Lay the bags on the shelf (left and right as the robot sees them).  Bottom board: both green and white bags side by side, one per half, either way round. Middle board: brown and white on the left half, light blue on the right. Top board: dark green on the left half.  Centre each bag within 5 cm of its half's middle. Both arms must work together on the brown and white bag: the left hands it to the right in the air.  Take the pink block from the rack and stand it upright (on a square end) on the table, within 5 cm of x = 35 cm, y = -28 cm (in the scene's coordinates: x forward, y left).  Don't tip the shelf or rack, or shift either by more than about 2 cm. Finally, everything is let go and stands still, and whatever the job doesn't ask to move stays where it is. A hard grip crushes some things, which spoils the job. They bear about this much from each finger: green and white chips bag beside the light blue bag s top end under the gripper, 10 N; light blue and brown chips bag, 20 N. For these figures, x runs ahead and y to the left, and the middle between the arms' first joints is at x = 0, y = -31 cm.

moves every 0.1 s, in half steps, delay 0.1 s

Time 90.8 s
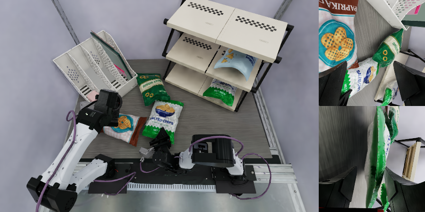C561 R498718333463526589495404526051 L445679349479575562512439578087

R529498499501484497500
R525498501501484497500
R522496500501486497500
R524496499501484497500
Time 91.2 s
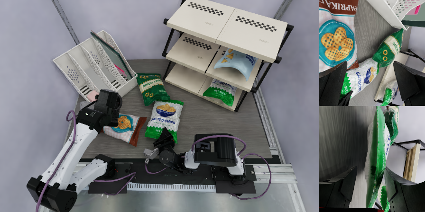C561 R502718333456526586494404526051 L445679349479575562512439578087

R526496498501484497500
R524496499501486497500
R517496498501490497500
R511496499501492497500
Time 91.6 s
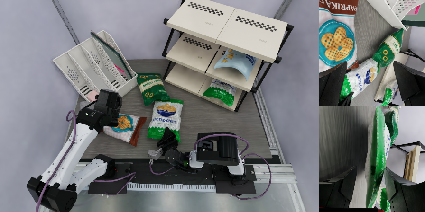C561 R504718333452527584493404526051 L445679349479575562512439578087

R508496498501494497500
R509496500
R511496499
R511496499
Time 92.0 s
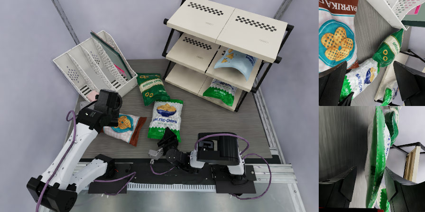C561 R504718333451527583492404526051 L445679349479575562512439578087

R511496499
R508496498
R510496497
R508496498
